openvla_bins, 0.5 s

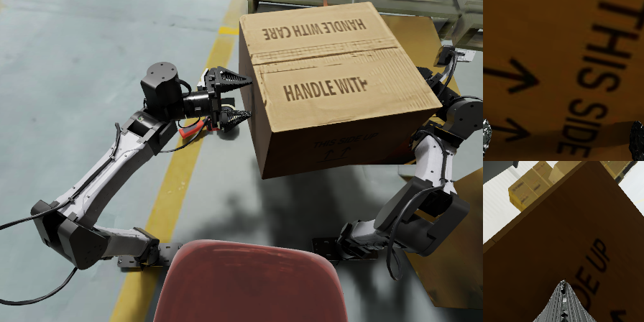R 356 -219 603, -73 -65 20, 41 -18 89, 0. L 13 -143 589, 98 -15 12, 1 -61 -79, 94. Camera 881, -1 -46 -89

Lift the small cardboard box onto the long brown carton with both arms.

157 105 133 121 125 135 0 163 109 131 128 128 127 255
